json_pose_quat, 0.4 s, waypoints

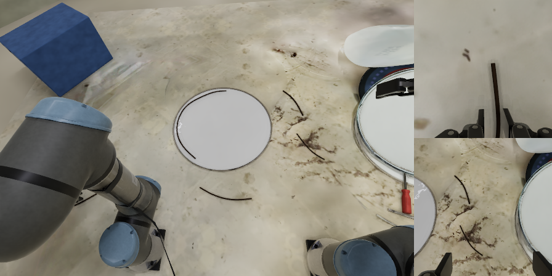R 374 -398 431, 49 -2 -87, -2 -100 1, 88. L 169 647 44, -1 -1 -100, -87 -49 1, 24. Camera -7 3 873, 49 12 -86, 7 -99 -10
{"right": {"position": [0.374, -0.398, 0.431], "rotation": [0.007, 0.968, -0.011, 0.252], "gripper": 0.088}, "left": {"position": [0.169, 0.647, 0.044], "rotation": [0.004, 0.863, -0.505, -0.001], "gripper": 0.024}}

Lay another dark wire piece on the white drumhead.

{"left": {"position": [0.148, 0.664, 0.015], "rotation": [0.004, 0.863, -0.505, -0.002]}}
